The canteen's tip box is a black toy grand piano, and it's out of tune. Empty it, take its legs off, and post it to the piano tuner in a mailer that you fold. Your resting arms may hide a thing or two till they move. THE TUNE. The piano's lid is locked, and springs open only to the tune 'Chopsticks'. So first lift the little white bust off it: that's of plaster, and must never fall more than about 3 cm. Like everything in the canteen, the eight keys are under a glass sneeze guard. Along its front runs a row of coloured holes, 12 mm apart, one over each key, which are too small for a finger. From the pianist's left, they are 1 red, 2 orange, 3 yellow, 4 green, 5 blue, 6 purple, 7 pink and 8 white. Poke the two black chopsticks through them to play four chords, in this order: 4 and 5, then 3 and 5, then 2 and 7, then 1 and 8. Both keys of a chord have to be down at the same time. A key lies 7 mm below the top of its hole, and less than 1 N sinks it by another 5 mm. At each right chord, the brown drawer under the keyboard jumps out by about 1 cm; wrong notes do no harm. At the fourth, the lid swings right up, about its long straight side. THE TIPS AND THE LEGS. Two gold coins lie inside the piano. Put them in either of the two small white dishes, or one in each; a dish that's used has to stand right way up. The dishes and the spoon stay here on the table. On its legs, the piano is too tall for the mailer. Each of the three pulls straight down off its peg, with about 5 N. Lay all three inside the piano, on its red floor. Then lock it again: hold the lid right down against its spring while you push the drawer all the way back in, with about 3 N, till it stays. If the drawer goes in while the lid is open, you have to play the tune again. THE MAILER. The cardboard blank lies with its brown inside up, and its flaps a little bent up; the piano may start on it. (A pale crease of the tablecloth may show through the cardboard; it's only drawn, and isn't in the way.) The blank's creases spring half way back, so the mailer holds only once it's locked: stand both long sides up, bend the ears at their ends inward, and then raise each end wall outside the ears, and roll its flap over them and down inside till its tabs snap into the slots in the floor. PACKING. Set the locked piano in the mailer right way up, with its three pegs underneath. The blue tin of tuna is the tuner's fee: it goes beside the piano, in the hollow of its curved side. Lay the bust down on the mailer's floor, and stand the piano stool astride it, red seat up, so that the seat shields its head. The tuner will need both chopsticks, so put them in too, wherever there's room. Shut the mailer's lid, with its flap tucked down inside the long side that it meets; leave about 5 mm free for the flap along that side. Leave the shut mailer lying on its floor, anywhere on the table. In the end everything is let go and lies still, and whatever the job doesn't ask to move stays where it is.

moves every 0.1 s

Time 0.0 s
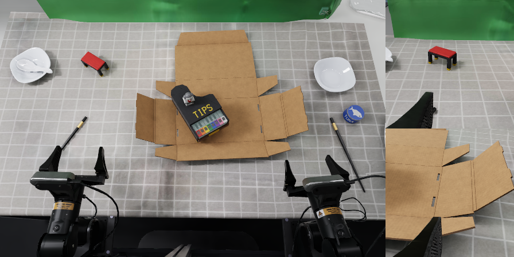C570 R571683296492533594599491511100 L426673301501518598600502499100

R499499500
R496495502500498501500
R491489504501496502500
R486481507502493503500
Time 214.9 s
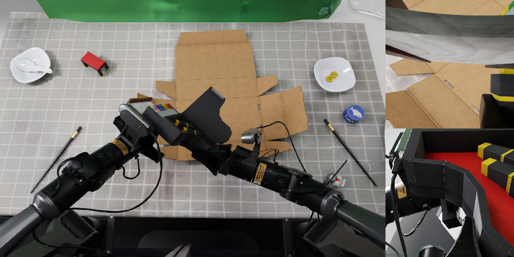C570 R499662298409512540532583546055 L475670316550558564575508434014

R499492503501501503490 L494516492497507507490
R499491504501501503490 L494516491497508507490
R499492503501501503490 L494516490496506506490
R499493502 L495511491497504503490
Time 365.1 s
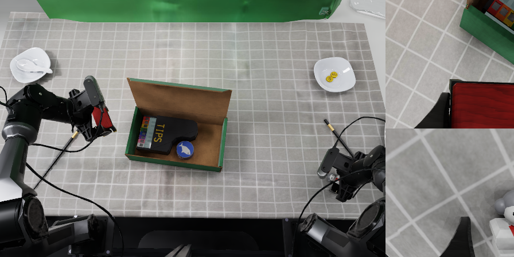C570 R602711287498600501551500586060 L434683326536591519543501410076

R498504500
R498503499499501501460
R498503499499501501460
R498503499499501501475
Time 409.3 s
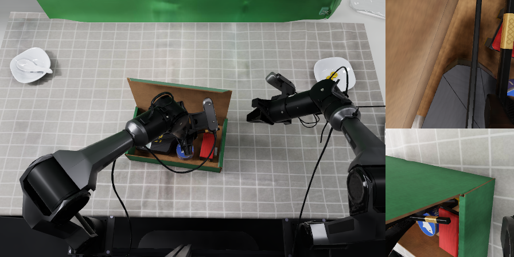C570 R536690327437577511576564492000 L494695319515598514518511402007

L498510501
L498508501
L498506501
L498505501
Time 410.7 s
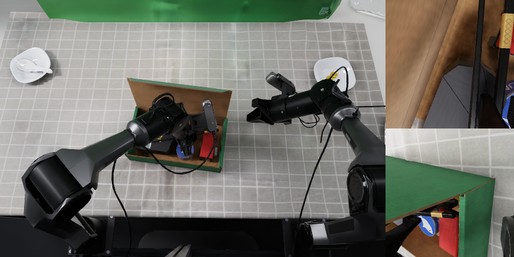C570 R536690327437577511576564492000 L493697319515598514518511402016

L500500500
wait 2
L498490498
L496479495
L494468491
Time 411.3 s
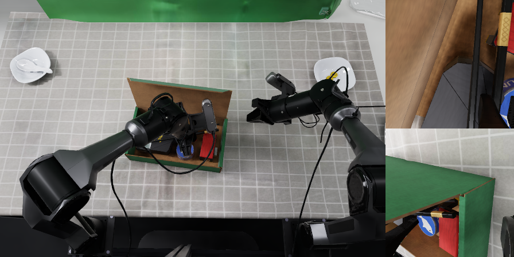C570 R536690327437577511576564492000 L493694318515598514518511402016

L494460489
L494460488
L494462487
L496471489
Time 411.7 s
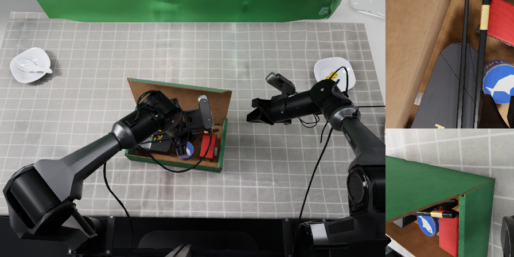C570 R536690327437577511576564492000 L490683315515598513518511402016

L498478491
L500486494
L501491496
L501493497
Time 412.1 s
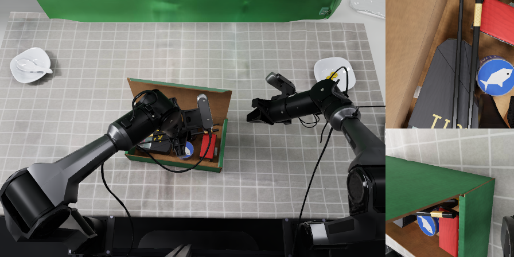C570 R536690327437577511576564492000 L490680314514598513518510402016

L501493497
L501494497
L501494497
L502494497
L501494497
L501494498
L501494498
L501494498
L501494498
L501494498
L501495498
L501497498
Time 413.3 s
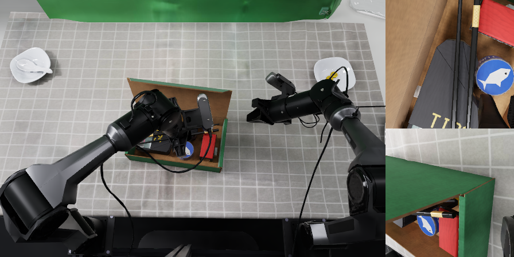C570 R536690327437577511576564491000 L490679314515598513518511402016

L501498499
hold
hold
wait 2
L501487501506503500500
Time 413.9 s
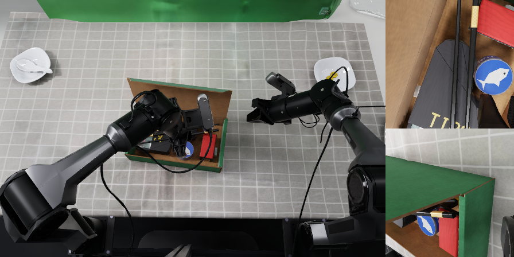C570 R536690327437577511576564491000 L490678314515598514518511402016

L502475503512507499500
L503464506518509499500
L503461508520509498500
L502460511521508498540
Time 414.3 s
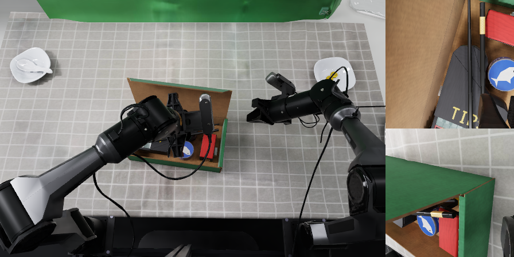C570 R536690327437577511576564491000 L491669315517595527510526404016

L502460513521507498540
L502461515522507498540
L502463516522506499540
L501468517522506501537
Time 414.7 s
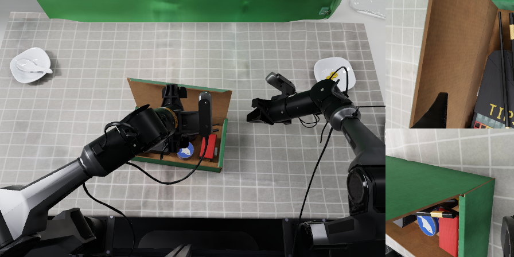C570 R536690327437577511576564491000 L491655319521585549502550413086

L500473519522505502521
L500485521520505506507
L499497522519505510500
L501515526512503508500
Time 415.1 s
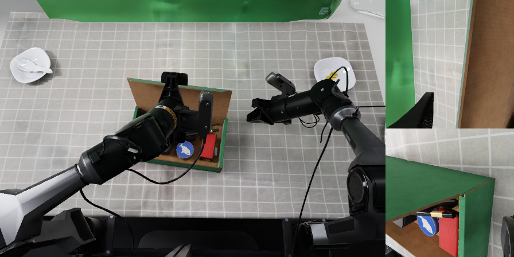C570 R536690327437577511576564491000 L490650325519573566494568427100

L505527530506502504500
L506528526
L505533524499501501500
L504537523498500501500
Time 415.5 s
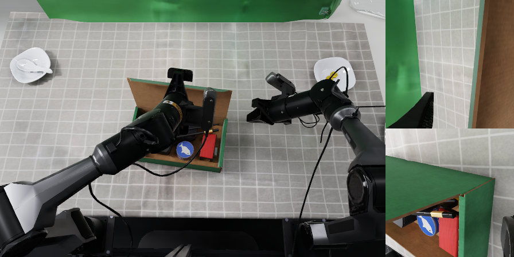C570 R536690327437577511576564491000 L492658332519572567491569428100

L503534519
L499529498495500501500
L496523478493500501500
L496516477494500500500
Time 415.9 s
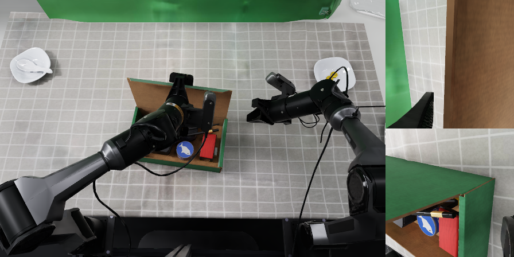C570 R536690327437577511576564491000 L491666332517575564489566426100

L496512469493500500500
L495510463493500500500
L495510465493499501500
R489502510 L495514463492499501500
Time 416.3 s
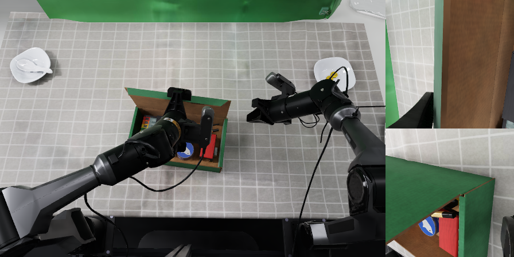C570 R536690327437577511576564491000 L490667322518577561489563423100

R478505519 L494517461490499501500
R475504523 L494518463490499502500
R471503526 L493521465488499502500
R467504526 L493524467486499503500
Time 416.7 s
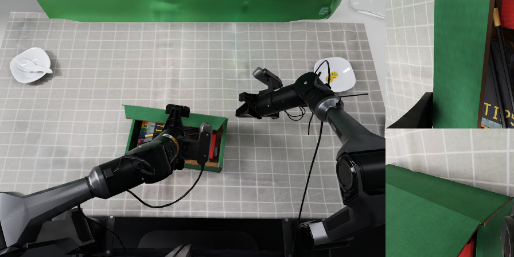C570 R529693332437577509576564491000 L489669313517582555489557419100

R469504524 L494524470486499503500
R467505522 L495525475484500503500
R464505521 L496525479483500503500
R466504519 L496524483483501503500
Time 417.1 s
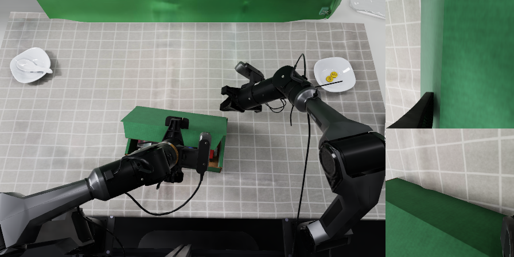C570 R518696339437577509577564491000 L488675305516589542489544411100

R464505517 L496527489483500504500
R462506515 L497529493483500504500
R465505514 L497527496485500503500
R465504510502501501500 L498525497487500503500
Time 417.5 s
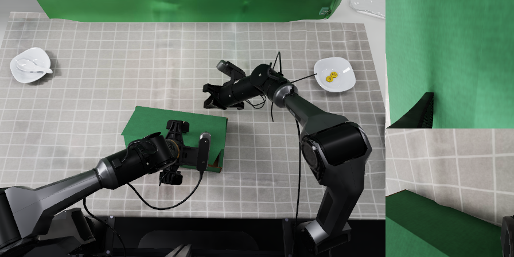C570 R506700343437577508577563491000 L487682303513595528487529405100

R468503507 L499523497489500502500
R471503506 L499522498490499502500
R476501506 L499519498491499502500
R482499506 L499516499493499501500
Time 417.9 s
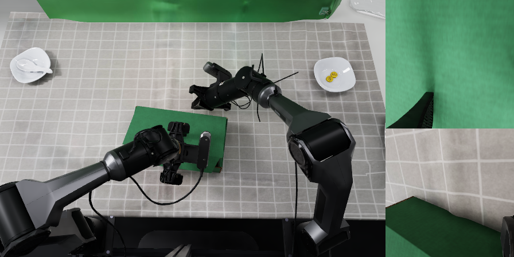C570 R496703343437577509577563490000 L487687302511598518486519403100

R489497501 L499511499495500501500
R494496497 L499508499497500501500
R497495495 L499507500
R498495496 L499507500
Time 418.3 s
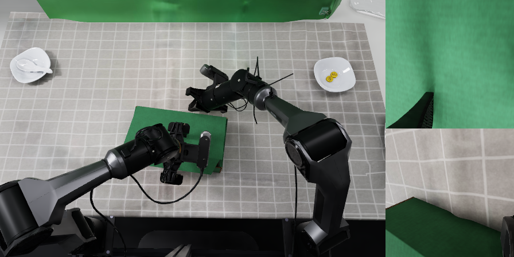C570 R494705342437578509577563489000 L487688302511598516486518403100

R498492496503500502500 L499507500
R498491496503500502500 L499506500
R497491494503500501500 L499506500
R497491493 L499506500
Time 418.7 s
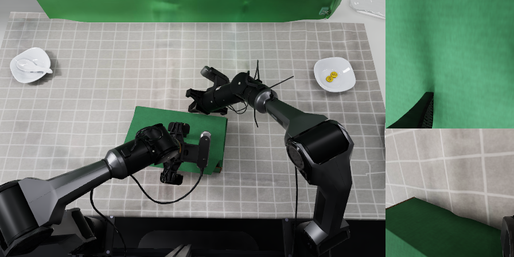C570 R494704341437577511576564488000 L487688302511598516486518403100

R497492494 L499506500
R497492495 L499506500
R497492495501498501500 L499505500
R497493495 L500504500
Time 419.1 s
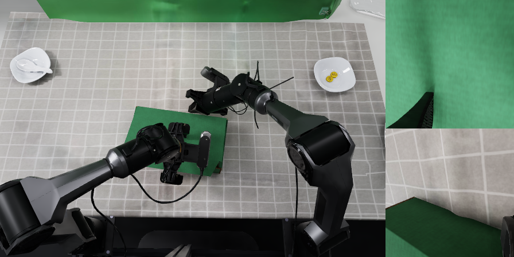C570 R494704341438577512576564488000 L487689302510598515486517402100

R497493495501497501500 L500503500
R497493496501497501500 L500503500
R497492496501497501500 L500503500
R497493496 L500502500
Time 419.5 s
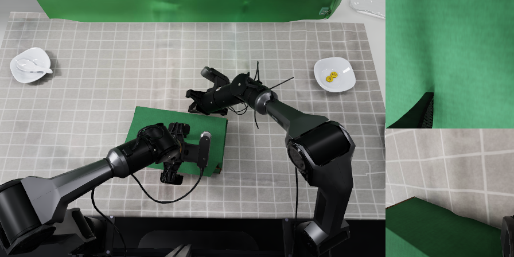C570 R494704341438577512576564488000 L487689302510598515486516402100

R497493495 L500502500
R497493495
R497493496
R497493496
R497493496
R497493495
R497493496
R497493496
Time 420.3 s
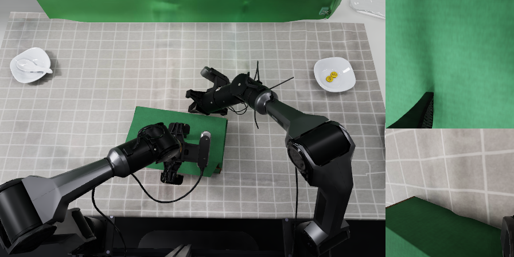C570 R494704341437577512576564489000 L487689302510598514487516402100

R497493496
R497493496 L500500502501500500495
R497493496 L500500504501500500495
R497493496 L500499506502500499489
R498495497 L501498508504500499491
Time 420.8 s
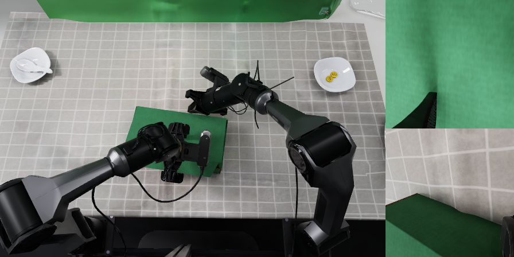C570 R494703340437577512576564490000 L487689302511598515487517402094

R498497498 L501497510505500499483
L501498512507500500485
L501499512509500500478
L500503510509499500482
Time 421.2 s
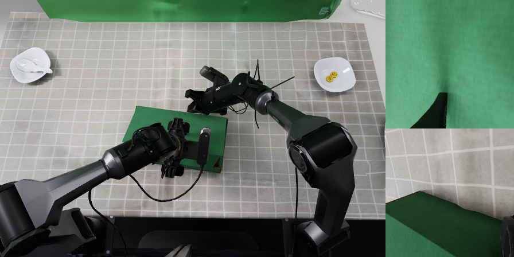C570 R494702340436576512576565490000 L488686305514596522486524404080

L500505508508499500478
L499509505506499501485
L498511503503498502483
L497513501501498503488
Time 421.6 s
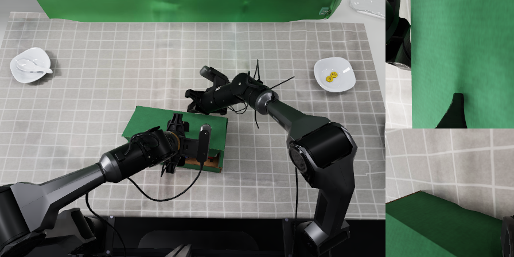C570 R494702340436576512576565490000 L489683310517593534487536408055

L497513499500498503493
L497513497499499503500
L497510498
L497506499
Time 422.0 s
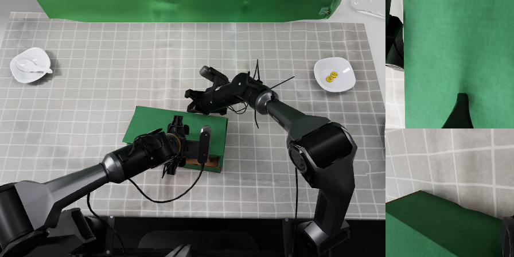C570 R494702340436576512576565491000 L489686309515593533488535407051

L498504499
L498504499
L498504499
L498504500
L498504500
L498504500
L498504500
L498504500
L498504500
L498504500
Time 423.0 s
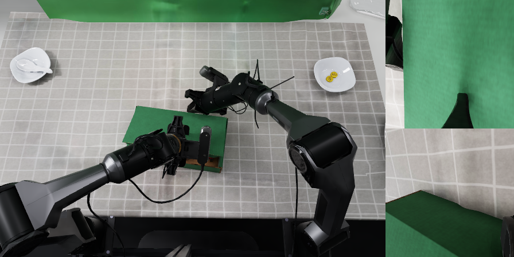C570 R493702340436576512576565491000 L488686309515593533488535407051

L498503500
hold
hold
hold
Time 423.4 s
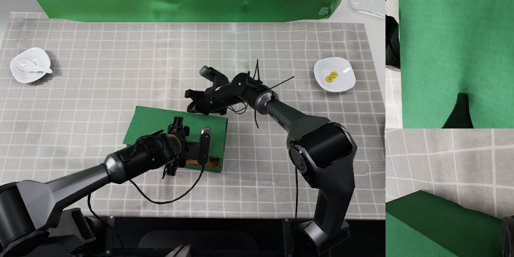C570 R493702340436576511576565491000 L488687309514593533487535407051

L498504497500500501492
L498507493500500501492
L497509489496499501500
L496509485491499502504
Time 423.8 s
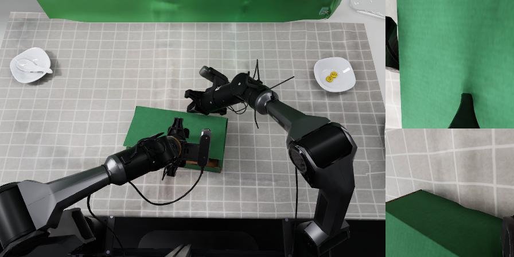C570 R493702340436576511576565491000 L488688309514593534487536407046

L496507483484499502514
L496505481479499503512
R502500501 L497502481480500502518
R502500502 L498500480483500502513
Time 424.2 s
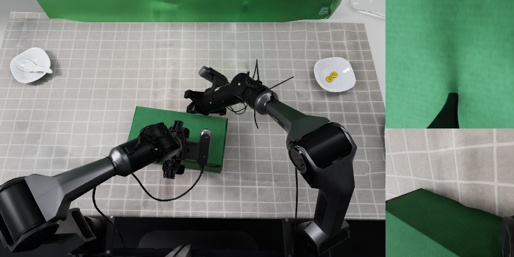C570 R493702340436576511576565491000 L487691304510598517486518403068

R502501502 L499499485489500501507
R502501501 L500502489493500500500
R502500501 L501503493496500499500
R501500502 L502504494
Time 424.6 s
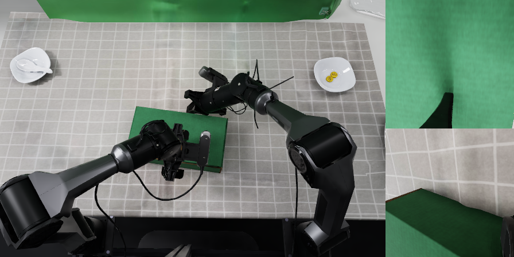C570 R493702340436576511576565491000 L486693302508599510486511402071

R502501502 L501506495
R502500502 L502506496
R502500501 L503506496
R502501501 L503507496
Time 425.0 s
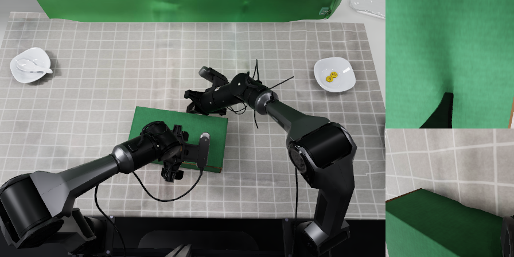C570 R493702340436576511576565491000 L486694301508599510486511402071

R502501501 L502507496
R501500502 L502506496
R502500502 L501506496
R502500501 L501506495
